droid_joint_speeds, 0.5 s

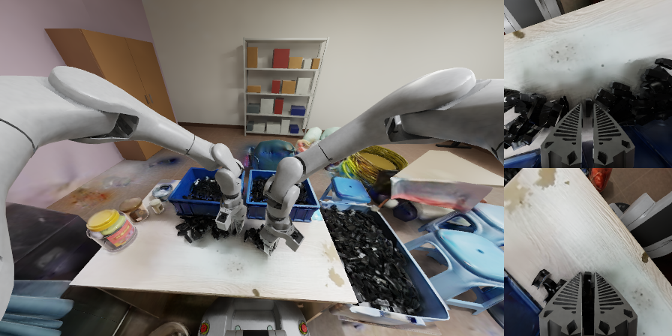R joints 56 -23 -134 -117 -38 35 39, 328 -65 24, 0 0 -100, -73 68 0, 26. L joints -55 25 136 -102 23 -31 -41, 414 93 23, 0 0 -100, 34 94 0, 25. Base. Camera 51 24 643, 81 -1 -59, 0 -100 1

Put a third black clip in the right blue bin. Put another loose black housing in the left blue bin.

[-0.02, 0.03, 0.00, 0.04, -0.01, 0.00, -0.01, 1.00, 0.01, -0.01, 0.00, 0.02, 0.01, 0.00, 0.01, 1.00, 0.000, 0.000, 0.000]
